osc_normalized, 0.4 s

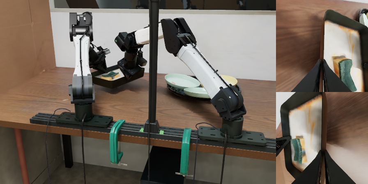R 412 203 72, 52 23 -82, -36 -81 -46, 8. L 511 356 67, 36 -51 -78, -39 -85 36, 6. Camera -798 -141 438, 92 22 -33, 24 -97 0

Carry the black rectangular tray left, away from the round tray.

[0.001, -0.004, -0.050, -0.001, 0.000, -0.001, 1.00, 0.002, 0.000, -0.063, 0.002, 0.005, -0.006, 1.00]
